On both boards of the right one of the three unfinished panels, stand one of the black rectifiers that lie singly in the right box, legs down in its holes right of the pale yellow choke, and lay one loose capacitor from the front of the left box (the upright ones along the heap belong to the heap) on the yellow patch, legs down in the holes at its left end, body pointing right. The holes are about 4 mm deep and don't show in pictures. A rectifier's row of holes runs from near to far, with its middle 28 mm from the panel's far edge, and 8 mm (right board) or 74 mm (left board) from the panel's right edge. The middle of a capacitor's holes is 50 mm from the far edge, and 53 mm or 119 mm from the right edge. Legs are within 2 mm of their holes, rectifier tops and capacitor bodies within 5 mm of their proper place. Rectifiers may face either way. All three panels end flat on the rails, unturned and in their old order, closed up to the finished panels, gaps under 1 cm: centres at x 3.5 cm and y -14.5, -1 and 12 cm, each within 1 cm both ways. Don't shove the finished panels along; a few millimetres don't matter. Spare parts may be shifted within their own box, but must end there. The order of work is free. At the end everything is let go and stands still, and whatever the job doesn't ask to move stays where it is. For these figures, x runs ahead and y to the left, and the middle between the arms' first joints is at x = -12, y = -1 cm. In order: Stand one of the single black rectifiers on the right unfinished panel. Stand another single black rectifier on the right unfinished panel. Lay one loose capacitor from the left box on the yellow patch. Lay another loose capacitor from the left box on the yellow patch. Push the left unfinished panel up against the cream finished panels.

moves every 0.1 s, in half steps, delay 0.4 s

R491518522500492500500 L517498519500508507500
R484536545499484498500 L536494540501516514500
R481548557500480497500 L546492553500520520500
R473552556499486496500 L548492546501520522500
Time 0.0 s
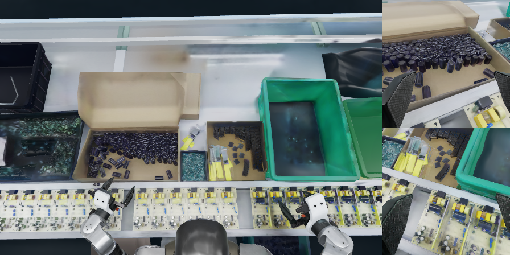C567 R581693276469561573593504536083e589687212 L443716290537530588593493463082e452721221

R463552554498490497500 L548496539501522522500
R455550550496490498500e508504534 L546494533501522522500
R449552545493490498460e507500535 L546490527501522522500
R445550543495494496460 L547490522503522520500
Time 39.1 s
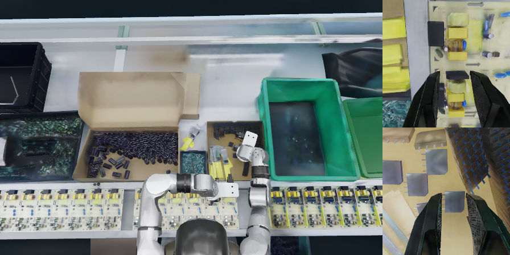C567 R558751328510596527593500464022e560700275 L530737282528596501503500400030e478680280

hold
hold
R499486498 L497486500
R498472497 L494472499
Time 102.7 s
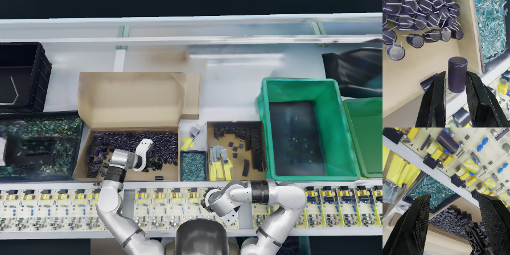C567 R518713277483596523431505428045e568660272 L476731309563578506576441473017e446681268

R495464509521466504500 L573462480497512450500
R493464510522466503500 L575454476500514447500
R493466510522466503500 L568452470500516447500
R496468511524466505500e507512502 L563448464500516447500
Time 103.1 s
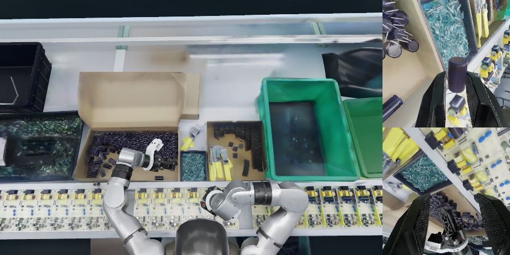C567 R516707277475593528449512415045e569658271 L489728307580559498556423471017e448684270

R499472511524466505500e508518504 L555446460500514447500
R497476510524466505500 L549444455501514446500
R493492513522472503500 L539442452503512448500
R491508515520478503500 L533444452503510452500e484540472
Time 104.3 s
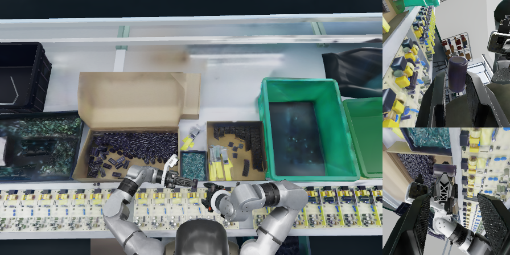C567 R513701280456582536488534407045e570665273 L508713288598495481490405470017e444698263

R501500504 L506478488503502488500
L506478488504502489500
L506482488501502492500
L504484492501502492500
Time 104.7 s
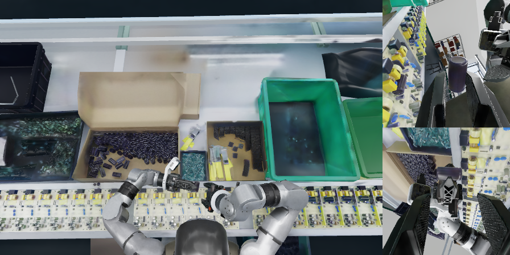C567 R513701280456582537488535407045e571664272 L509711285597488481483406471017e444700261

L503484498501500492500
L502486499501500494500
L502486499
L502486499
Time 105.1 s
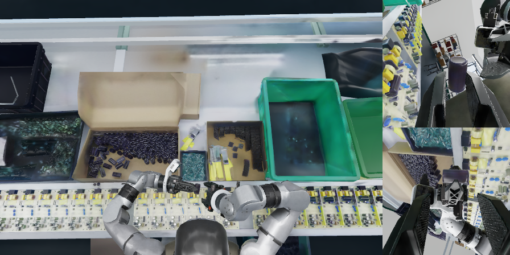C567 R513701280456582536488534407045e571664272 L510710284597486480481407470017e444702259

L502488499e503508498
L500492497e503508498
hold
hold
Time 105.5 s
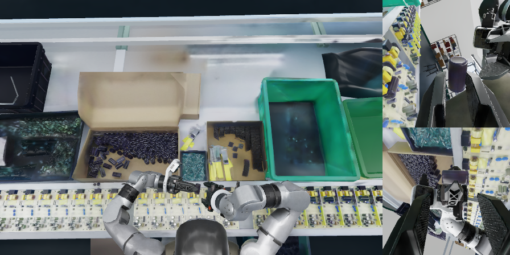C567 R513701280456582536488534407045e571663272 L510709284597485480479407470017e444702259

L500504500
hold
hold
hold
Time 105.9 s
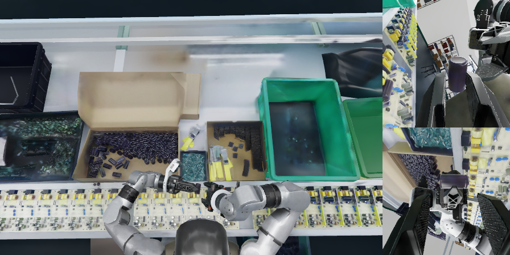C567 R513701280456582536488535407045e571663272 L510708283597483480478407470017e444703259

hold
R493514500
R488526501
R487528503
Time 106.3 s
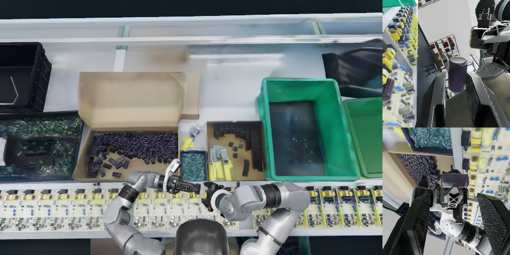C567 R513701280456582536488535407045e571664272 L510708283597484480478407469017e444703259

R489524506
R490520507
R490518507
R492516506
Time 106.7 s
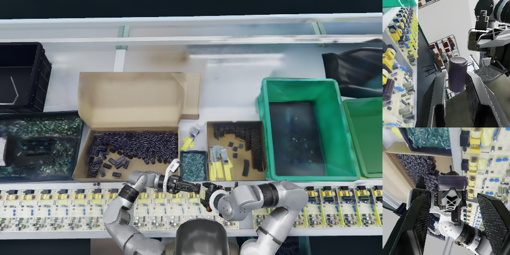C567 R512704280456582536488535407045e570665273 L510708283597484480478407470017e444703259

R492514506
R496510505
R495510506
R495510506
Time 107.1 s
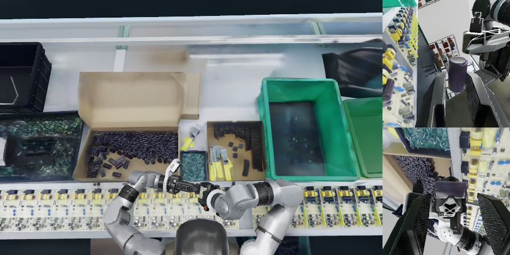C567 R510707281456582536488535407045e568667275 L510708283597484480478407470017e444703259

R494510505
R497506502500500500494
R498504501500500500494
R500502500500500500487
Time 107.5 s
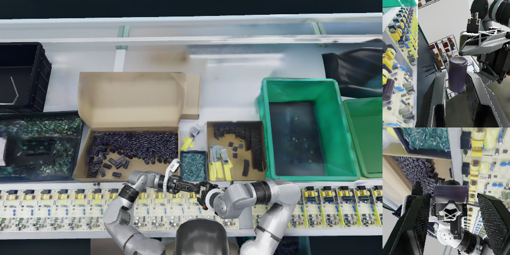C567 R509709282456582536488535407045e568669275 L510708283597484480478407470017e444703259

R500502500498500501487
R499502498498500501487
R500500500500500500487
R500500500500500500494
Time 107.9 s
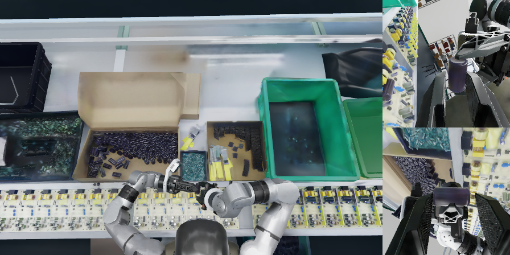C567 R509709282456582537488535407038e567669276 L510708283597484480478407470017e444703259

R500500500500500500494
R500500500500500500494
R500500500500500500504
hold
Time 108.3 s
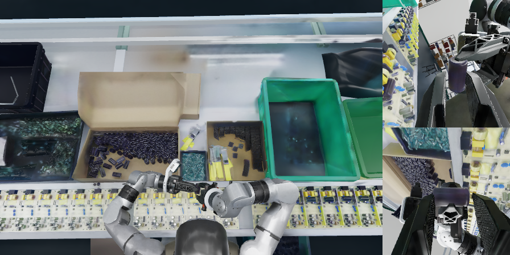C567 R509710282455582536488534407035e567670276 L510708283597484480479407470017e444703259

hold
L500500500500500500514
L500500500500500500510
L500500500500500500506
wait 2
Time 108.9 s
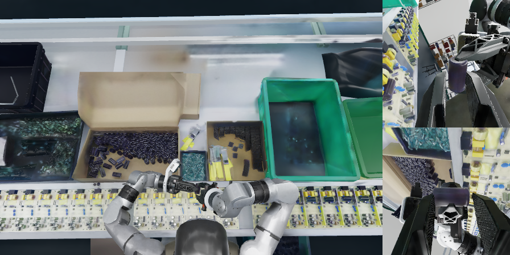C567 R509710283456582537488535407035e567670276 L510708283597484480478407470021e444703259

hold
L488502501
L476504505
L462510509
L453514511
R508506501492512496500 L467514510508502517500
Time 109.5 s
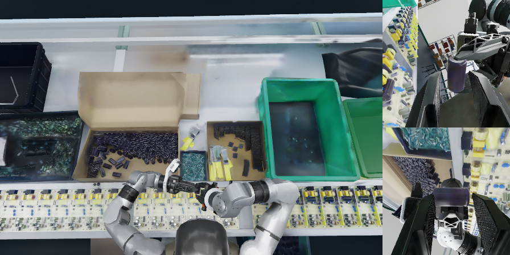C567 R509710283455582537488535407035e567670276 L510708283596483479477407470027e444702259

R516512505484526492500 L483512508516504531500
R525516506477536490500 L499512511520506540500
R528518506475540491500 L505518516521504544500
R531520504475540491500 L510520525521504544500
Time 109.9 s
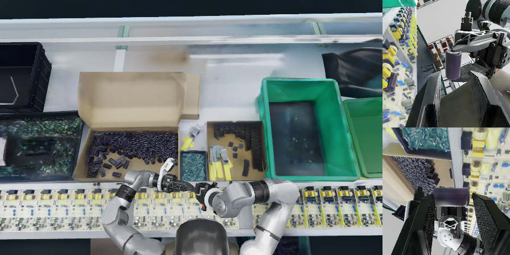C567 R509710283456582537487535407035e567670276 L504709285596484479478408469027e443701259

R530520502477540490500 L510522530521504544500
R531520501477542490500 L510524535521504544500
R532520498478542491500 L509526538521504544500
R533522497480542493500 L505526542521504544495
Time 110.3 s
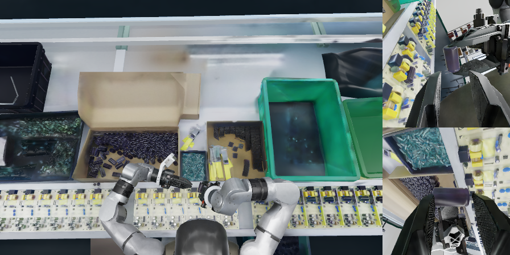C567 R513713284468589533468523408035e567667275 L505710288596511475498411455027e444695263

R532522496480542493500 L500526543521504544495
R534522494481542492500 L492524542521504544490
R535522490481544492500 L488522540521504544490
R537524486482544493500 L478520537521504544490
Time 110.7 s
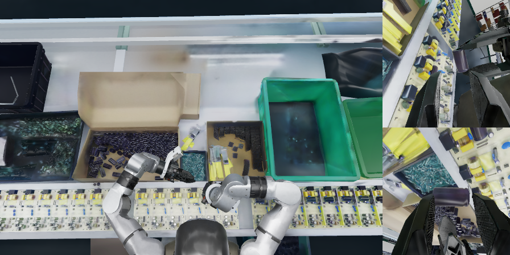C567 R518716284480594528447514416035e568666274 L507712294589537474516420442026e448689269

R538524484481544495500 L471520538521506544492
R537524482484544495500 L457518533521506544494
R538522481485544494500 L445516530523508543495
R537520479489542496500 L427516520523510540495
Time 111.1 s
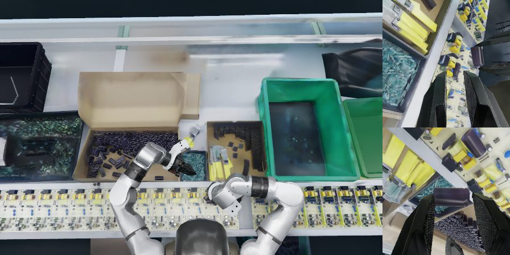C567 R523719283489597523430509429035e570666273 L507714299578558476529433432014e453683274

R536518478490540497500 L413516514524512537500
R527512479492528499500 L428514508518510529500
R523512480493524498500 L430510494515510523500
R522512483494524499500 L428508482515508519500
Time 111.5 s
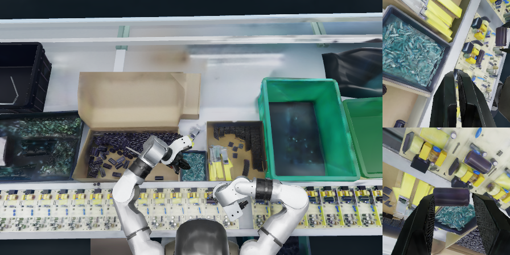C567 R530723281498599516413506452035e574668271 L499716304558579482540453421000e455676275

R524514482494528499500 L418506475516508518505
R517510487496520501500 L445508481511508514500
R513512487497520500500 L447512480513508513500
R513518487498522501500 L439518476513506510500
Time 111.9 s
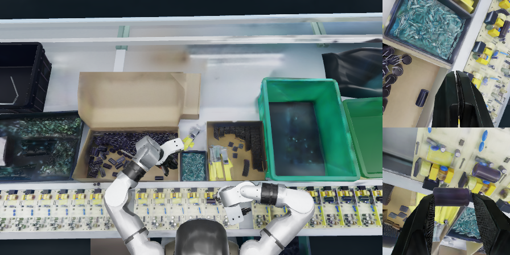C567 R533725279500599514406505466035e577669268 L488718303547587485541464416000e451674272

R513522487500526503500 L421520470516504511500
R511516491500520503500 L447514480512504509500
R506514495498510501500 L450516481513504507500
R503514498500504500500 L443522475513504507500
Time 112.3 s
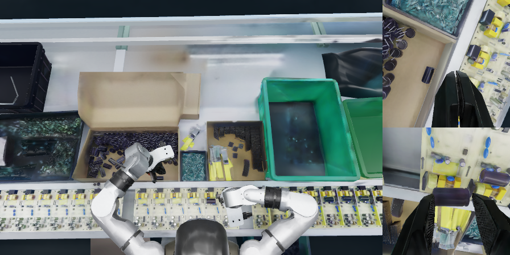C567 R536727277501599512402504479035e579669266 L478720298540591489539472412000e443673265

R503518498 L426526466516502508500
R500514497500502500500 L453518478513504507500
R502508496 L455516474514504505500
R501504494 L450518465514504505500
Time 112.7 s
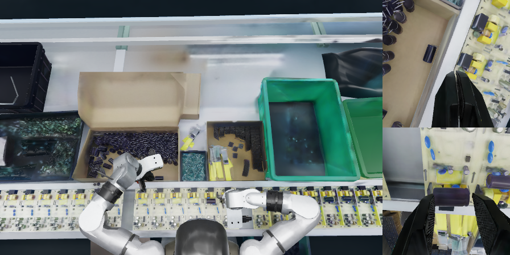C567 R538730276501599511400502490035e581671265 L466723292536593495539480410000e436672254

R501502494 L437522455514500505500
R502502496 L460516468511504501500
R501502494 L467512470511502501500
R502502496 L471508469508500501500
